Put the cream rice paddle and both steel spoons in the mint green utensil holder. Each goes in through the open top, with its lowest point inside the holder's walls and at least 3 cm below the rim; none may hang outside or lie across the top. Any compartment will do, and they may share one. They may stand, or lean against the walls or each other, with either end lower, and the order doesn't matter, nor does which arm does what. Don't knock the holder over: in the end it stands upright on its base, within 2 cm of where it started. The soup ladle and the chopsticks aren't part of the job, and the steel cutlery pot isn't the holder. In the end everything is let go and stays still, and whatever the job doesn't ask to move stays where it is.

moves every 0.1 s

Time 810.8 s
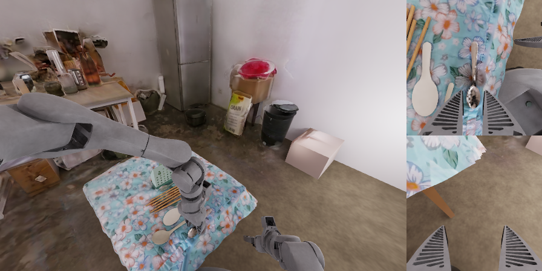C533 R566715350502586551600500497119e553609232 L489672340501600507582503443044e433528320 E500533

L495499497e503490501
L500497498
L500497497
L499499497501500500500
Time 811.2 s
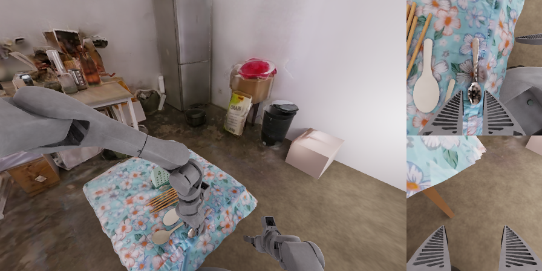C533 R566715350502586551600500497119e553609232 L488672339501600508582504443044e433526320 E500533

L499501499e505494501
L499502501e508494502
L503499503
L503500501
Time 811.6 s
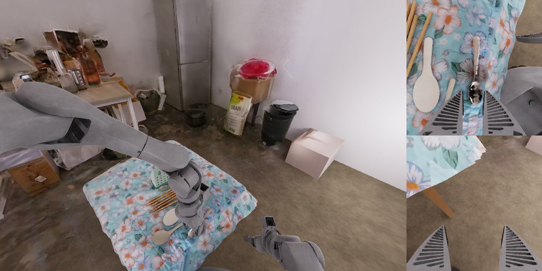C533 R566715350502586551600500497119e553609232 L488673338501600509582505442044e434525320 E500533

L502502500
L501502500
L500502499e507497502
L501502500e508496502
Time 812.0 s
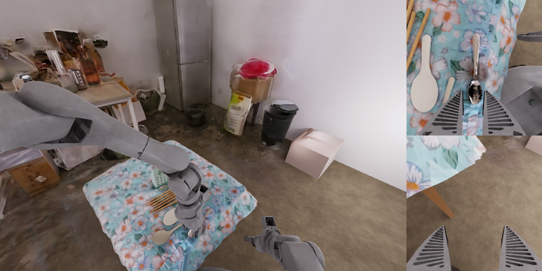C533 R566715350502586551600500497119e553609232 L487675338500600509582505442044e435525320 E500533

L503500503
L502501502
hold
L501501500
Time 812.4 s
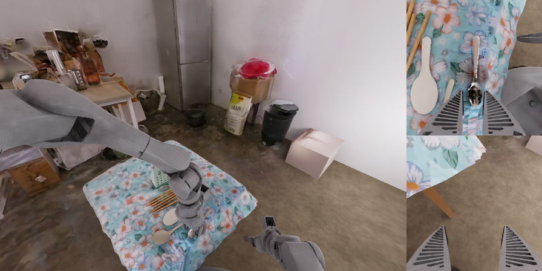C533 R566715350502586551600500497119e553609232 L488675338501600509582505442044e436524320 E500533

L501502500
hold
L500502500
Le506498501
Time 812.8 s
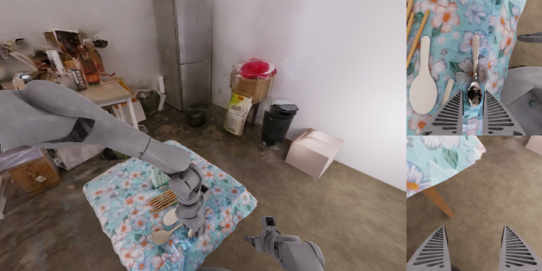C533 R566715350502586551600500497119e553609232 L488675338501600509582505443044e436525320 E500533

L501501501e507497501
L503499503
L502500502
hold
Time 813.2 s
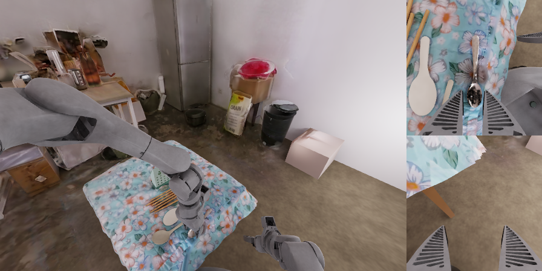C533 R566715350502586551600500497119e553609232 L488676339501600509582505442044e438524320 E500533

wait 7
L501500501
L501500502
L502500502
L502500502
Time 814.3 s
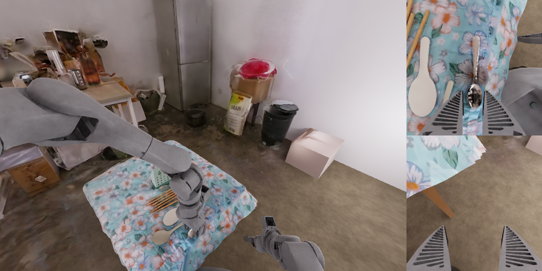C533 R566715350502586551600500497119e553609232 L488676339501600509582505443044e439524321 E500533

L503500501
L502500500
L502501500
hold
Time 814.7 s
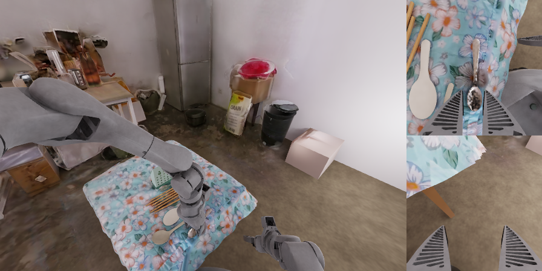C533 R566715350502586551600500497119e553609232 L489676340501600510582505443044e439524321 E500533

L501501498499501501496
L501502497
L500502498
L499503497
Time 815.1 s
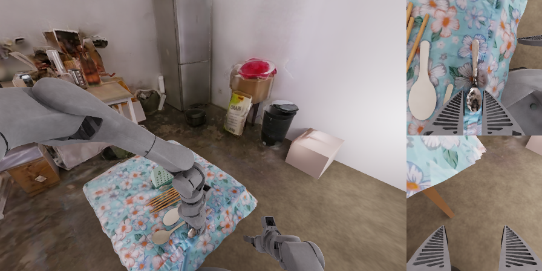C533 R566715350502586551600500497119e553609232 L490676340500600509582505442040e440524321 E500533

L499503497
L500502498
L500502499
L499502500
L499502500
L500503500
L500503500
L500502500
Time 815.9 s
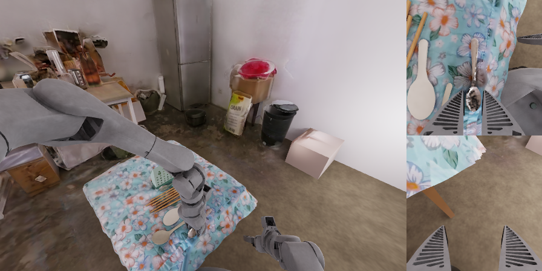C533 R566714350502586551600500497119e553609232 L490676340500600509581505442040e440524321 E500533

L499502500
L499502500
L500503500
L500503500
L500502500
L500502500
L499502500
L499502500
L500502500
L500502500
L499503500
L500502500500500500495
L500502500500500500495
L500502499500500500487
L500502499500500499490
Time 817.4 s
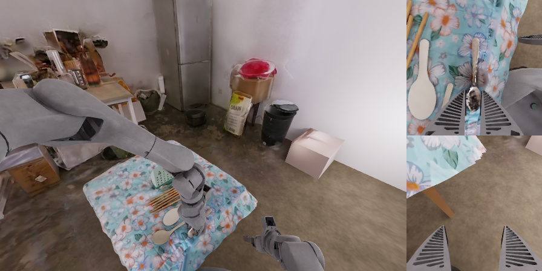C533 R566714350502586551600500497119e553609232 L489676340500600509582505443032e440524321 E500533

L500502499500500500494
L501502499499500500495
L501502499499501500495
L501496499500501500505
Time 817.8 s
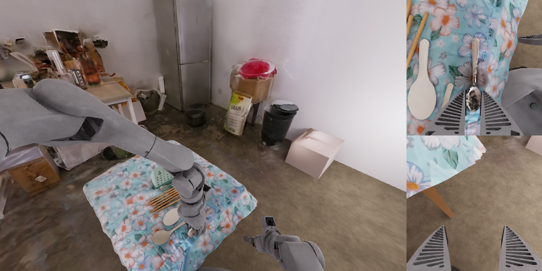C533 R566714350502586551600500497119e553609232 L489676340500600509582505443032e440524321 E500533

L501490499
L500489500
L499494502
L499498501
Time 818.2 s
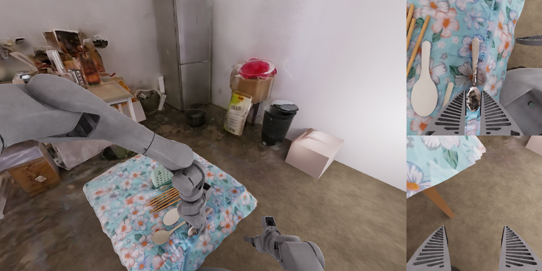C533 R566715350502586551600500497119e553609232 L490673340500600509581505442032e440522321 E500533

hold
hold
L503499504499501500500
L507498509498502500500
L509498512498502500500
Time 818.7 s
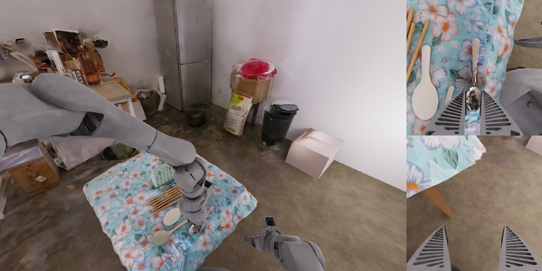C533 R566715350502586551600500497119e553609232 L491673342501600507581504441032e442522321 E500533

L510499511498503501500
L509500509498503501500
L510501508498503501500
L510502508498503500500
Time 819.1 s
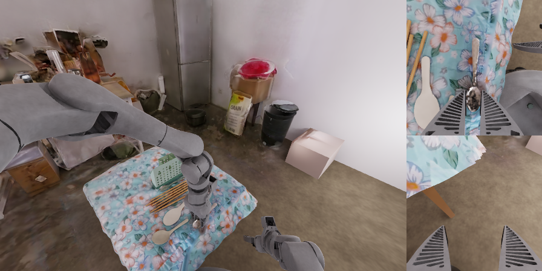C533 R566715350502586551600500497119e553609232 L495672347500600505579503438032e448522321 E500533

L510502509497503500500
L509503511497504501500
L508503510498504501500
L508504508498504501500
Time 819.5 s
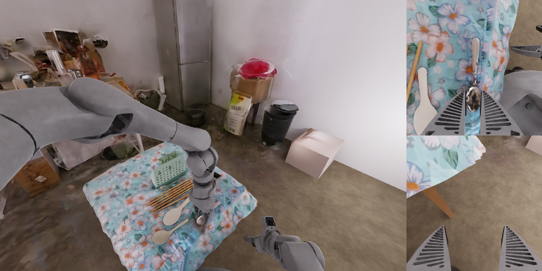C533 R566715350502586551600500497119e553609232 L498672350500600502576501435032e454524321 E500533

L509505509497505501500
L508505508497505501500
L504505503498503501500
L501505499
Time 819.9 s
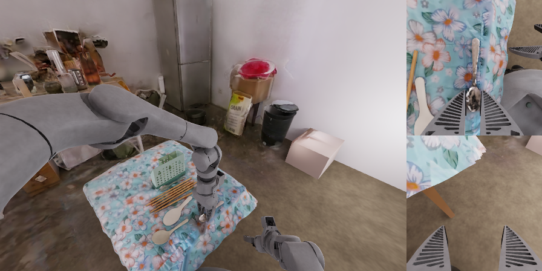C533 R566715350502586551600500497119e553609232 L501674353499600499573500431032e462527320 E500533

L499504499
L499504499
L499503500500500500514
L499503500500500500509
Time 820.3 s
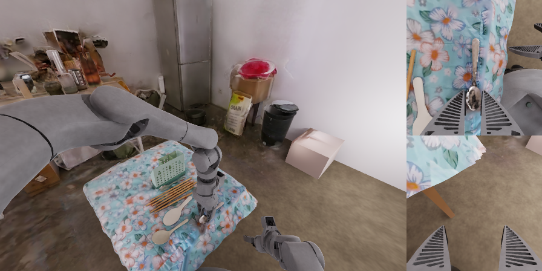C533 R566715350502586551600500497119e553609232 L501674353499600498573499431035e462528320 E500533

L499502500501500500505
L499502500
hold
hold
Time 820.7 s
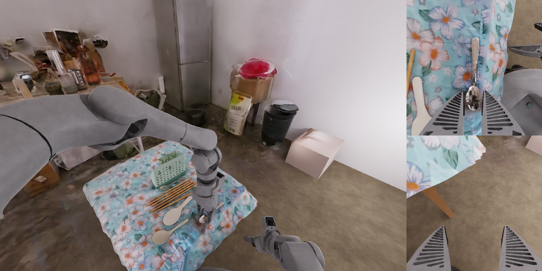C533 R566715350502586551600500497119e553609232 L501675353499600499573500431040e461528321 E500533

L500495502
L500490501
L504491504501500499500
L507495508502501498500
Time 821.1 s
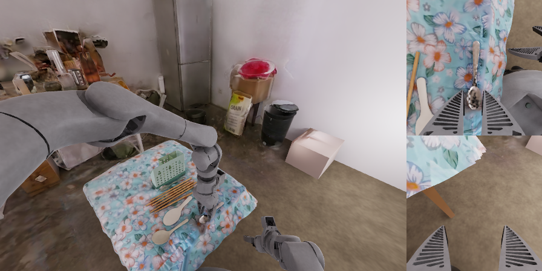C533 R566715350502586551600500497119e553609232 L502672354500600500573500432040e461526321 E500533

L510498510503501497500
L512499511503501497500
L512499510503500497500
L511499510503500497500
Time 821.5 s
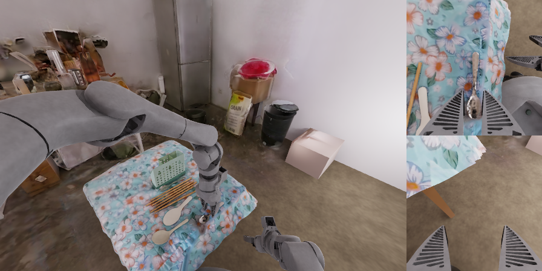C533 R566715350502586551600500497119e553609232 L506671358504600504573500431040e461525321 E500533

L509500508502501497500
L505501504
L505501504501500499487
L506502506502500499487
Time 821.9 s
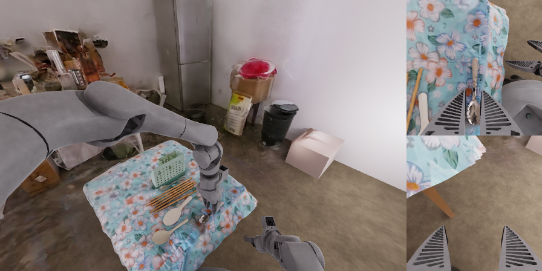C533 R566715350502586551600500497119e553609232 L508671360506600506572499431032e460525321 E500533

L507502506502500498495
L506503506
L506503504501501498500
L506502503
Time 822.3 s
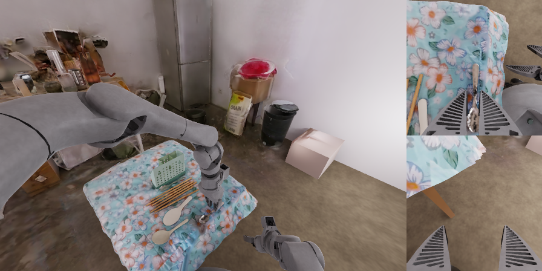C533 R566715350502586551600500497119e553609232 L511671363509599508572499431026e461526321 E500533

L505502502501500499500
L505502503502500499500
L504502503
L503502501
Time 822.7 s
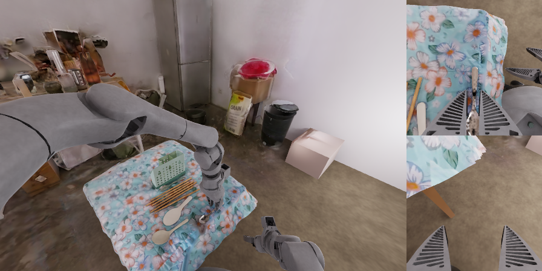C533 R566715350502586551600500497119e553609232 L512671364510599509572500431026e461526321 E500533

L503502502501501499500
L504502502
L504502501
L503502501
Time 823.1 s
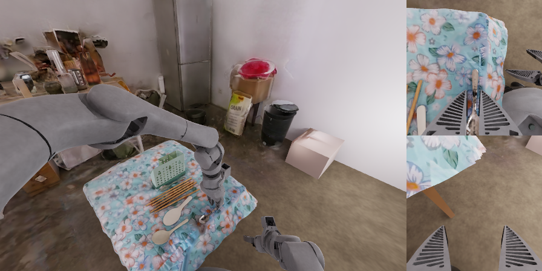C533 R566715350502586551600500497119e553609232 L513671365511599510572500431026e461527321 E500533

L503502500501500499500
L502502500
L502502501
L502502501
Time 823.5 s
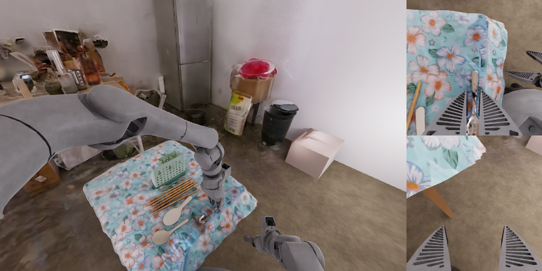C533 R566715350502586551600500497119e553609232 L514672366511599511572500431026e461527321 E500533

L503501501
L503501501500501499500
L502502500
L501502500
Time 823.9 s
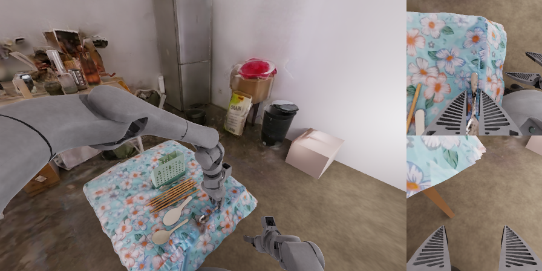C533 R566715350502586551600500497119e553609232 L515672367512599511572499430026e461527321 E500533

L502502501501500499500
L502502500
hold
hold
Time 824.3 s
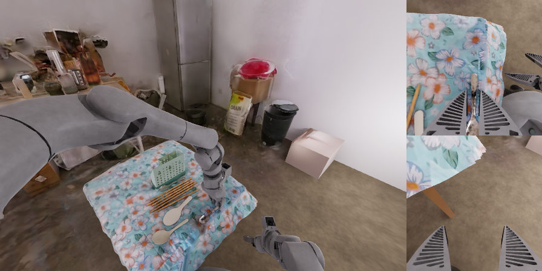C533 R566715350502586551600500497119e553609232 L515672367513598512572499431026e461527321 E500533

hold
hold
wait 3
L500505501
L501508501
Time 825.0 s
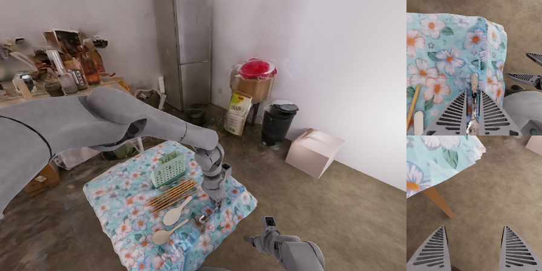C533 R566715350502586551600500497119e553609232 L515673367513598513572500430026e461528321 E500533

L502510501
L502510500
L501507500
L501505499
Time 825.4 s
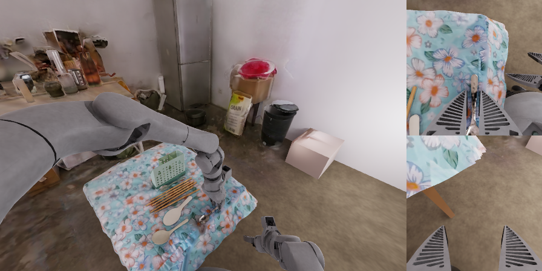C533 R566715350502586551600500497119e553609232 L516676367513598512572499430026e462530320 E500533

L501505500
L501504500
L501503500
L501503500
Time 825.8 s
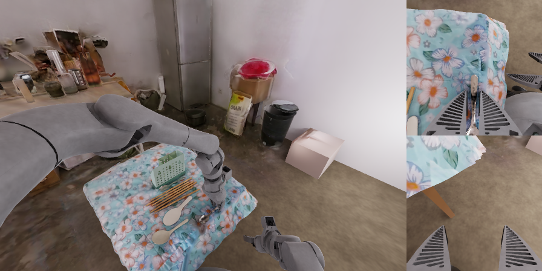C533 R566715350502586551600500497119e553609232 L516677367513598512572499430026e463531320 E500533

L500503500
L500503500
L500503500
L500503500500500500475
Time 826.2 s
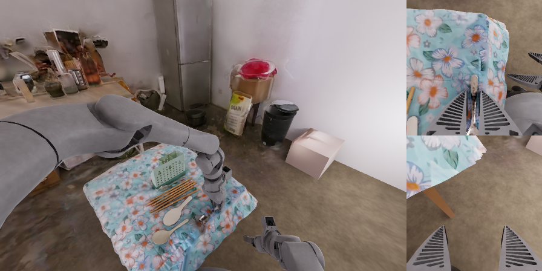C532 R566714350502586551600500497119e553609232 L516677367513598512572499430026e463531320 E500533

L500503500500500500475
L501501499500500500491
L500500499500500500491
L500499499500500500491
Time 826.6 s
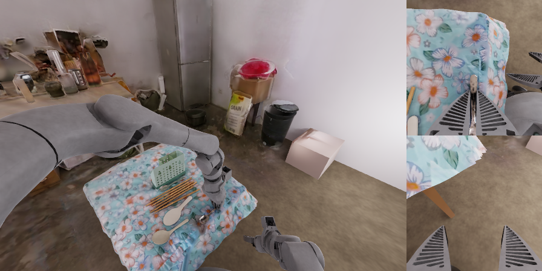C532 R566714350502586551600500497119e553609232 L516677367513598513572500430010e463531320 E500533

L499493498
L499488498e495490502
L499484499
L498487499
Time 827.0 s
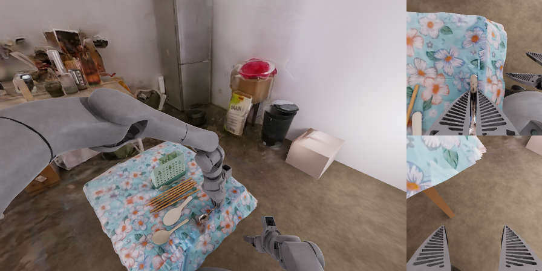C533 R566715350502586551600500497119e553609232 L515673367513598513572500430010e461528321 E500533

L498493500
L499498500
hold
hold
L497495502500499499491
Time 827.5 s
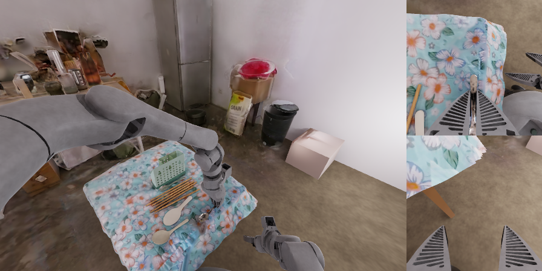C533 R566715350502586551600500497119e553609232 L515672367513598513572500430010e459527321 E500533

L495490504502498499491
L494487507504498498491
L495487508504498498491
L494487509504498498491
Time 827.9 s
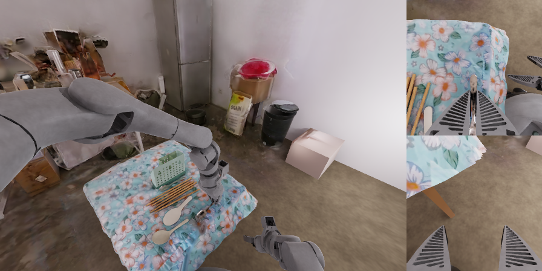C533 R566715350502586551600500497119e553609232 L513668368514598517573502432010e454524321 E500533

L495488508504498498491
L494488509504498498491
L493488510504498498491
L493488510504498498491
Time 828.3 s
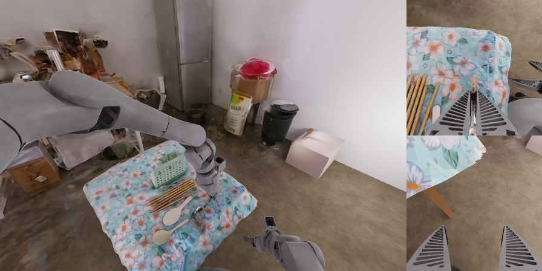C533 R566715350502586551600500497119e553609232 L510663372516596523575503434010e447520321 E500533

L493488510504498498491
L492489511504498498491
L492490510504498498491
L492490510504498498491
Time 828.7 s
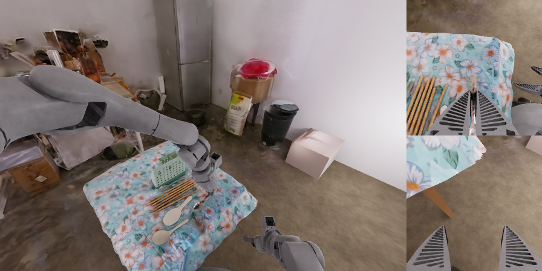C533 R566715350502586551600500497119e553609232 L508659375519594528577504436010e442518320 E500533

L492489510504498498491
L492489511504498499491
L492489511505498499491
L492489511505498498491
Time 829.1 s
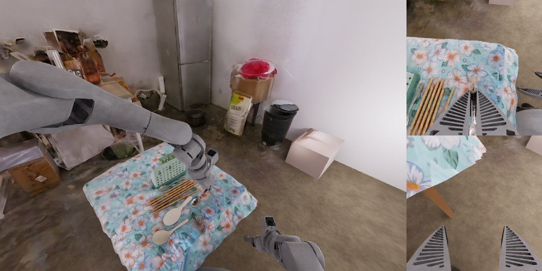C533 R566715350502586551600500497119e553609232 L505655378520592534578506438010e437516319 E500533

L493490509504498498491
L492490510504498498491
L492490511504498498491
L492490511504497498491
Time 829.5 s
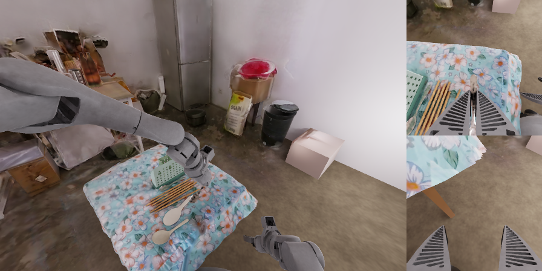C533 R566715350502586551600500497119e553609232 L502651382521589540580507441010e432515318 E500533

L492489511504498499491
L492489510504498499491
L492490510504498498491
L492491510504498498491
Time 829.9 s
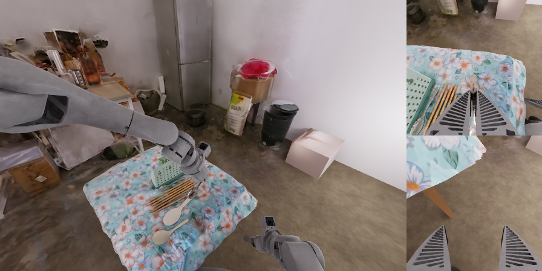C533 R566715350502586551600500497119e553609232 L499647385522587545582508444010e427514317 E500533

L492490510504498498491
L492489511505498498491
L492490511505498498491
L492490510504498498491
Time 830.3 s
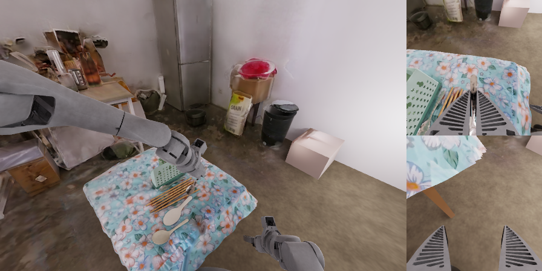C533 R566715350502586551600500497119e553609232 L496643389523583550584509446010e423513315 E500533

L493491509504498499491
L492490510504498499491
L493490510504498498491
L492490511504498498491
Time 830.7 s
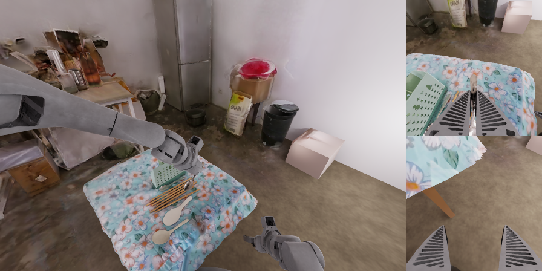C533 R566715350502586551600500497119e553609232 L494639392523580555585510449010e420513313 E500533

L492490510504498498491
L492490511504498498491
L492491510504498498491
L492491510504498498491
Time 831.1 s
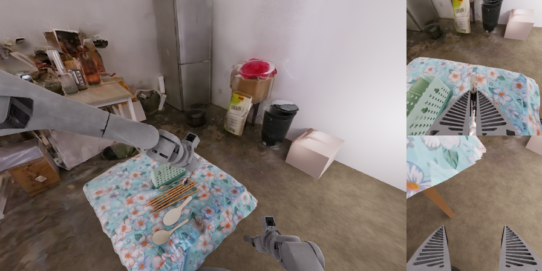C533 R566715350502586551600500497119e553609232 L491636396524576560587511452010e416513312 E500533

L492490510504497498491
L492490510505497498491
L492490510505498498491
L492491509504498498491
